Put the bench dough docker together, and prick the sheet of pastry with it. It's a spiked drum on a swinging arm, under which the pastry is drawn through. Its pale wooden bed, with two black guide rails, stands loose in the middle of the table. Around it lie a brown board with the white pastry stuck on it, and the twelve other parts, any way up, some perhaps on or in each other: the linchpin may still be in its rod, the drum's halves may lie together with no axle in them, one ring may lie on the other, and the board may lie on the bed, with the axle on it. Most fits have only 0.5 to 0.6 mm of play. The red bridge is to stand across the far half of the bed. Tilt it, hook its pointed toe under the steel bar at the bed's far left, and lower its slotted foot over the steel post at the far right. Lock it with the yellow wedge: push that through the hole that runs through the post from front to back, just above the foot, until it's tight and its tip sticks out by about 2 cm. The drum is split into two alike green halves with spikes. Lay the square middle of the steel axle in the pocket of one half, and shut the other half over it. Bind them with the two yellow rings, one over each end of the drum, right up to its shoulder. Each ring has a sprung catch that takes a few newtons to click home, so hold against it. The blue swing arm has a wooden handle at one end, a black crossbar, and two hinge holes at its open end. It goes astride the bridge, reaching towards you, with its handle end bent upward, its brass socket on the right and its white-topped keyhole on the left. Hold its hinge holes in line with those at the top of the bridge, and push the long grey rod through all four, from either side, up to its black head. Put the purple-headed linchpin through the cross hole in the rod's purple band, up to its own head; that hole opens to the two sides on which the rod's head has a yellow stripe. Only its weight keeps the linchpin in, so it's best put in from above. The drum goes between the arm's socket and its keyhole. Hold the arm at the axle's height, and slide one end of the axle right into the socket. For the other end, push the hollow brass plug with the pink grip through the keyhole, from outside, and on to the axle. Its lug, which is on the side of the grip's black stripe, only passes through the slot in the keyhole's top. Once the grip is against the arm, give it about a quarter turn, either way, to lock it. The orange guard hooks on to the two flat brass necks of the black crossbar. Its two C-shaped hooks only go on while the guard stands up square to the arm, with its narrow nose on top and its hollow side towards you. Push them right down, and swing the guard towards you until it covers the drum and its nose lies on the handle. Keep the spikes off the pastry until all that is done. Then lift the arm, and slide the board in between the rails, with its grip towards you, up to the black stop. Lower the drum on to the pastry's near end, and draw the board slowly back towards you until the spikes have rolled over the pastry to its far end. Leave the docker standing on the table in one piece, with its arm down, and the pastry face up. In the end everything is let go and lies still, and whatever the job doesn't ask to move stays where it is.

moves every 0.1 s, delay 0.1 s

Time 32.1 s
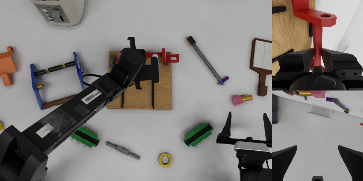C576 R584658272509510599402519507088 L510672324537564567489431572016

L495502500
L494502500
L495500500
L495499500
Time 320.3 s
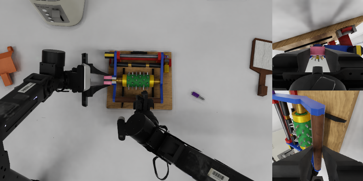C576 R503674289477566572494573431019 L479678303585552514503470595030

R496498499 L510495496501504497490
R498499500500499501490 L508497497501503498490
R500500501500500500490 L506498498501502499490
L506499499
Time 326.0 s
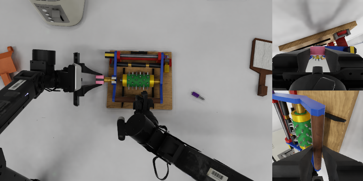C576 R503675289476565572494573432019 L472678303584553514504468595030

R503501501 L490501499
R503501500 L490501499
R502500500 L490501499499500499490
R502500500 L493501499
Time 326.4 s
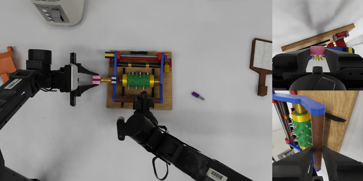C576 R503675289477565572494573432019 L469678303584553514504468595030

R502501500 L496500499
L498499500
L497500500
L497500500
L497500499
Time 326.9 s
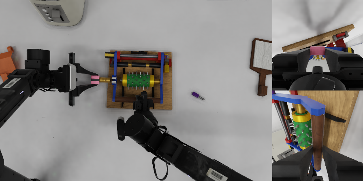C576 R503674289477565572494573432019 L468678303584553514504468595030

hold
hold
hold
hold
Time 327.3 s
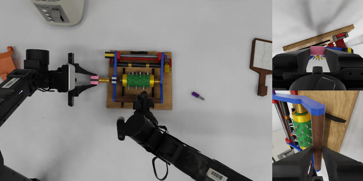C576 R503674289478565572495573432019 L468678303584552514504469595030

hold
L502500501500500498490
L504500501
L506500501500501498490
L508500501500501498490
L509500501
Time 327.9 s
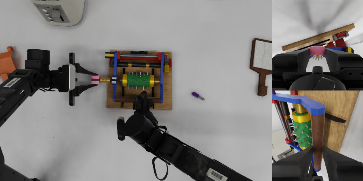C576 R503674289478565572495573432019 L469678303585550513504469595030

L509499501
L506500500
L505500500
L505500500
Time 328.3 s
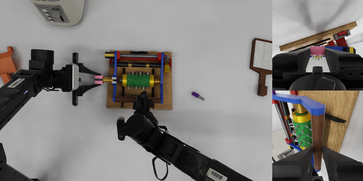C576 R503674289478565572495573432019 L471679304586549513504469595030

L504500500
L502500500
hold
hold
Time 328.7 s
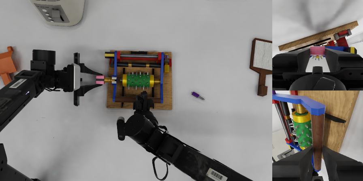C576 R503675289478565572495573432019 L472679303586549513504469595030

L503500500
L505500500
L506500500
L507500500
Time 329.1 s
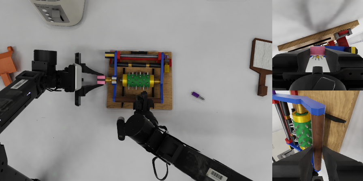C576 R503675289478565572495573432019 L474678303586549513504469595030

L508500500
L508500500
L507500501
L506500501
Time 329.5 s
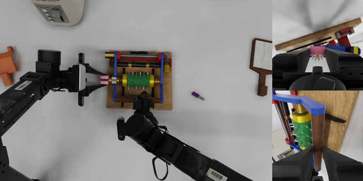C576 R503675289478565572495573432019 L476678303586549513504469595030

L503500501
hold
hold
hold
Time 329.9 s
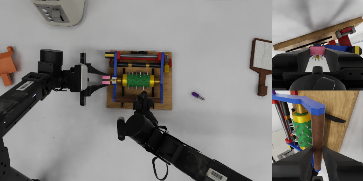C576 R503675289478565572495573432019 L478678303586549513504469595030

R499500500500499501490 L502500500500500500490
R498499500 L503499500
R497499499 L504499499500501499490
R497499499499499501490 L505498499
R496498499499498502490 L506498498
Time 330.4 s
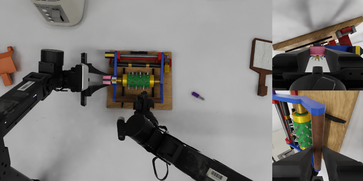C576 R503675289478565573495573432019 L478678303586549513504469595030

R495497498499498502490 L507497498500502498490
R494497498498498502490 L507496497500502498490
R493497498498497503490 L508495496500502497490
R494497498498498502490 L506496497501502498490
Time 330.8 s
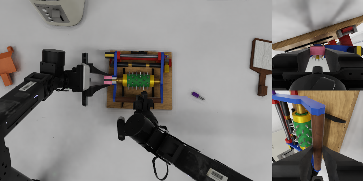C576 R504674289478566572495573432019 L479678303586549513504470595030

R495498499 L505497498
R496498499 L505497499
R497499499499499502490 L504498499501501499490
R497499499 L504498499
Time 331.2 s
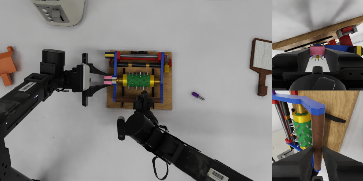C576 R504674289478566572495573431019 L479678303586549513503470595030

R497499499 L504498499
R497499499 L504498499
R497499499 L504498499
R497499499 L504498499
R497499499 L504498499
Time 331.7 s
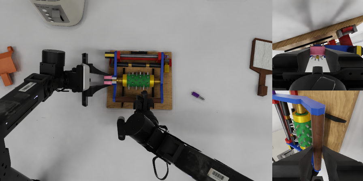C576 R504674289478566572495572431019 L479678303586549513503469595030

R497499499 L504498499
R497499499 L503498499
R497499499 L503498499
R497499499 L504498499
R497499499 L504498499
R498499499 L503498499
R498499500 L503498499
L504498499
R499497500498500500490 L503497499505501500490
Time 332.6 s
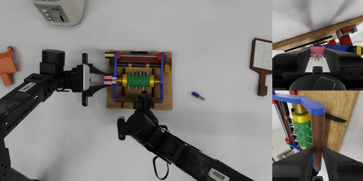C576 R504674289477566571495572431019 L479678303586549513503469595030

R500493501495500500490 L503495499510501500490
R501492500493500500490 L503494500512501500490
R501492500493499500490 L502494500513501500490
R501492500494500500490 L502495500514501500490
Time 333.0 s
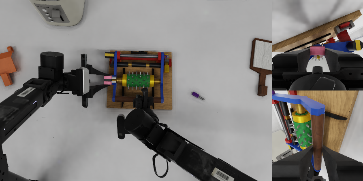C576 R503672289477571566494567426019 L479677303586548518503460591030

R501492500494500499490 L501495500514500500490
R501491501493500499490 L501494501514500500490
R502491501493500499490 L502494501513500500490
R502491502493500499490 L502494501513500500490
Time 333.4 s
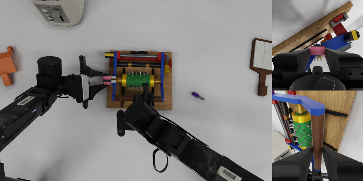C576 R503668289476577559494560420019 L479675302586543526502445583030

R502491502493500499490 L501494501514500500490
R501491502493500499490 L501494501514500501490
R501492502494500499490 L501494502514500501490
R501492502494500499490 L501494502513500501490
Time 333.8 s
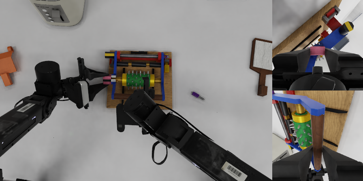C576 R503665289476583551494551414019 L479673302586538533502432573030

R501492503493500499490 L501494502513500500490
R502491503493500499490 L501494502514500500490
R501492503493500499490 L501494502514500500490
R501492503494500498490 L501494502513500501490
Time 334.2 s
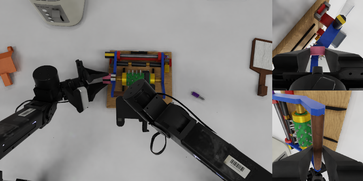C576 R503661290475587542493542409019 L479671303587532538502421561030

R502492503494500498490 L501494502513500501490
R503494503495500498490 L501495502515499500490
R503496503496500498490 L502496502517499500490
R503497503497500498490 L502496502517500500490
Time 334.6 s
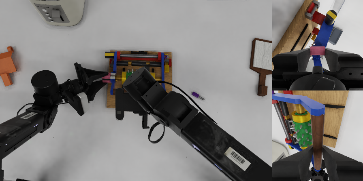C576 R503658291475591534493534406019 L479670303587524543502411546030

R502497503497500498490 L501496502517500500490
R502497503497500498490 L501496502517500500490
R502497502497500499490 L502496501518499500490
R502499502 L502498501512499500490
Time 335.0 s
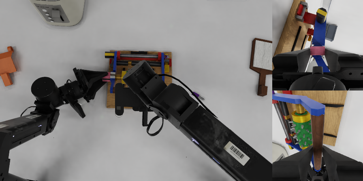C576 R503656292475592530493529405019 L479669304587514547501404526030

R502500501 L501499501505499501490
R502501501
R502501501
R502501501
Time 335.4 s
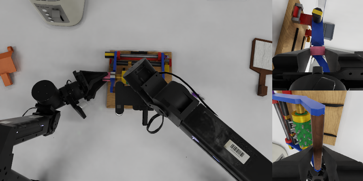C576 R503656292475592529493528404019 L479668304587511548501402520030

R502501501
R502501501
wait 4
L501500501500500500514
L501500501500500500512
L501500501500499500510
L495503504499497500500
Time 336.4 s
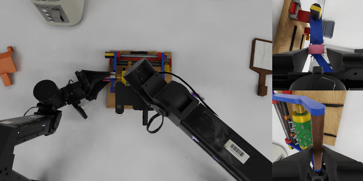C576 R503656292475592529493528404019 L481668303588510546502402519040

L495503504499497500500
L496502503
L498501502
hold
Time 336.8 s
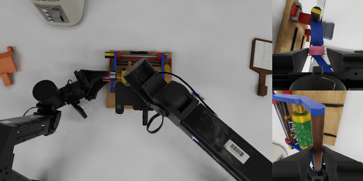C576 R503656292475593529493528404019 L480668304587510548501402519041

hold
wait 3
L494500497
L489499494
L481497490
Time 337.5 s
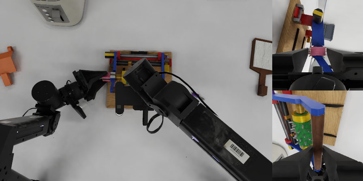C576 R504656292475593529493528404019 L478669304586511549501402520041

L476495487500501500500
L476495494496497499500
R500501500501500499490 L478496502492493499500
R500507498506500499490 L479497509488489498500
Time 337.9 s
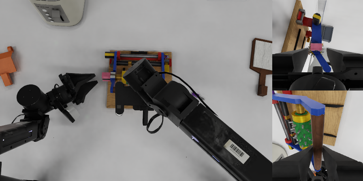C576 R504656292476593529494528404019 L469667301585512552499403523041

R500512497511500500490 L479498514485487498500
R499515497514500500490 L479498514484486497500
R499516497514500501490 L478498513484485497500
R499515498514500501490 L478498511485485497500
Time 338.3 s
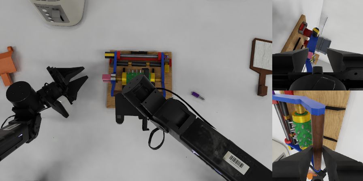C576 R504661290477588542494541409019 L461665306575520563491408539041

R499515499514500501490 L477498510485484497500
R499515500514500501490 L476499507485484496500
R499516500514500501490 L475499505486484496500
R499515501514500501490 L475498503486484496500
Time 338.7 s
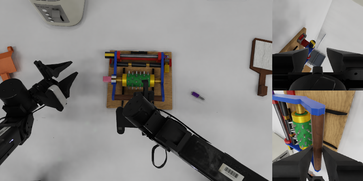C576 R504668289477579557494558418019 L452664310561530573478417552041

R499515502515500500490 L475497501486484496500
R499513502513500500490 L475497498487484496500
R499511503512500500490 L475498496487484497500
R500505502507500501490 L475498494487483497500
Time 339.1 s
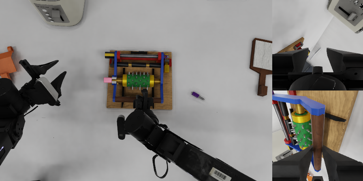C576 R504674289477568570495571430019 L443663310546540579463428559041

R499500501503500501490 L475497491487483496500
L475497488488483496500
L475497487488483497500
L475497484489483497500
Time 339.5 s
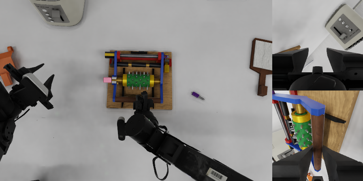C576 R503675289477565572494573432019 L433662307530552580447439559041

L478497483490484497500
L486497488493489498500
L489497490495492499500
L490496490496493499500
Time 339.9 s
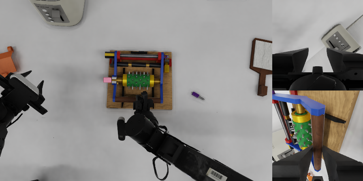C576 R503675289477565573494574433019 L426661301517561577435448555041

L491495491497493499500
L493495492498494499500
L494495494498495499500
L496495497
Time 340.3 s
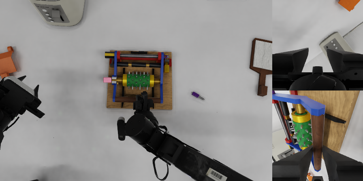C576 R503675289477565573495574433019 L422661298510565575429452552041

L496495497500498500500
L496494496500497500500
L496494495499496500500
L497495496499497500500
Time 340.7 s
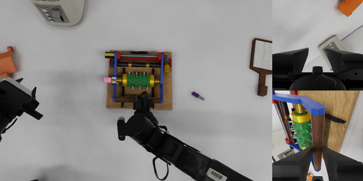C576 R503675289477565573495574433019 L420661296507567574426454549041

L498495499
L500495501
L500494502
L501495502
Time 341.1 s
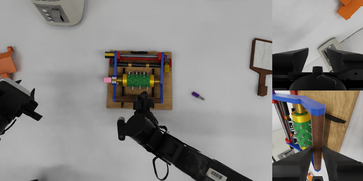C576 R503675289477565573495574433019 L420661295506569573425455548041

L501495502
L501496501
L501496501
L501498501
